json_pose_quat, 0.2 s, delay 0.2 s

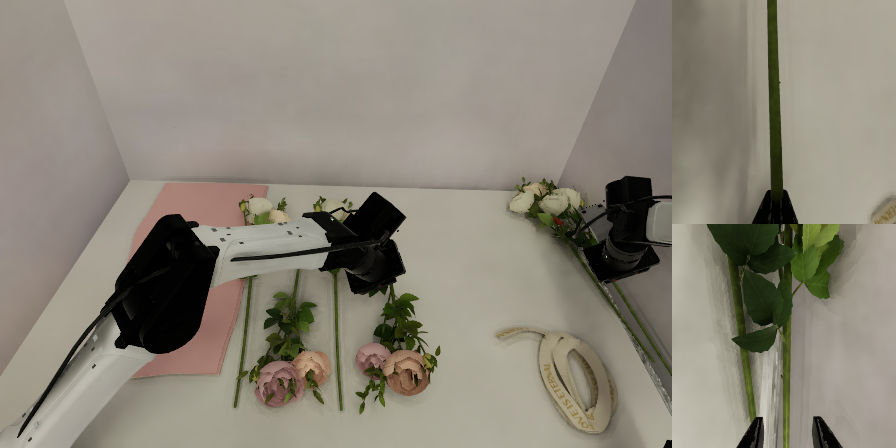R 435 -529 63, 40 -40 -82, 6 -88 46, 31. L 409 -88 57, 42 -45 -79, 6 -85 52, 5. Camera -156 16 691, 75 0 -66, 1 -100 1
{"right": {"position": [0.435, -0.529, 0.063], "rotation": [0.228, 0.952, 0.076, 0.190], "gripper": 0.031}, "left": {"position": [0.409, -0.088, 0.057], "rotation": [0.256, 0.941, 0.088, 0.202], "gripper": 0.005}}

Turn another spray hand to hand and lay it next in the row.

{"left": {"position": [0.408, -0.083, 0.021], "rotation": [0.239, 0.945, 0.090, 0.204], "gripper": 0.000}}
